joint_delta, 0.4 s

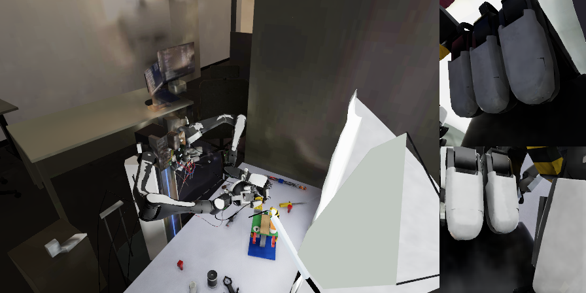R joints -21 -73 60 -71 29 -101, 469 57 234, 82 28 -50, 33 -94 0, 14, tips 34 95 73, 35 54 77, 22 77 10, 38 76 -3, 52 74 -17. L joints 43 -62 40 -66 -82 97, 448 136 141, 47 -65 -60, 88 35 32, 14, tips 33 -89 73, 34 -48 74, 21 -71 12, 36 -70 -1, 51 -70 -13. Camera 782 -809 1092, -45 72 -53, 85 53 0

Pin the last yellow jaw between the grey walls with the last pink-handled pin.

R481487507542492447486t500500500i500500500 L500500500500500500486t500500500i500500500r500500500
